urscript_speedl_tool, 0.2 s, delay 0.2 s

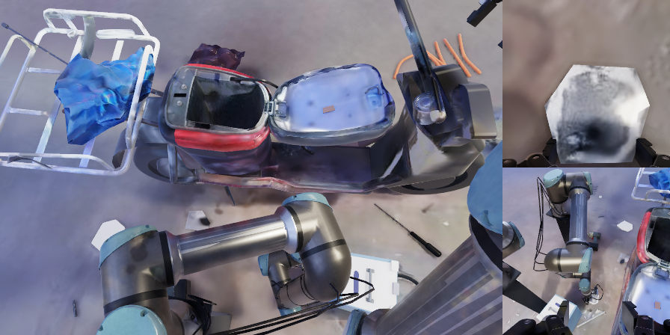R 339 361 392, -52 81 -27, -34 10 94, 62. L 76 1396 195, 0 100 0, 98 0 20, 84. Camera 1397, -8 90 43, 100 9 0

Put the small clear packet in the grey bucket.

speedl(in_tool([0.000, 0.000, 0.000, 0.00, 0.00, 0.00]), a=5) # right
rq_move(75) # right
speedl(in_tool([0.054, -0.041, -0.005, 0.00, 0.00, 0.28]), a=5) # left
rq_move(39) # left
